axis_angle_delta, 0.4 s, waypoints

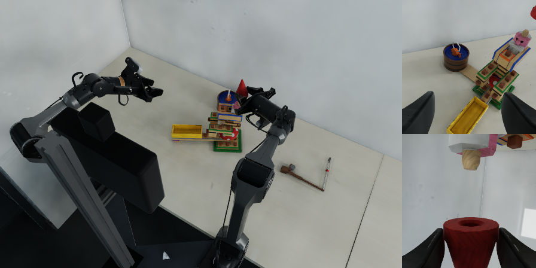R 445 -89 318, 43 86 -26, -90 42 -8, 46. L 280 181 348, 78 -37 -51, -39 -92 8, 58. Camera -346 -411 1176, 51 33 -79, 53 -85 -1

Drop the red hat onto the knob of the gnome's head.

right position: 1.1 0.8 -2.4; rotation: 0.78 0.62 0.06 5.7; gripper: 0.0
left position: 0.0 0.0 0.0; gripper: 5.8
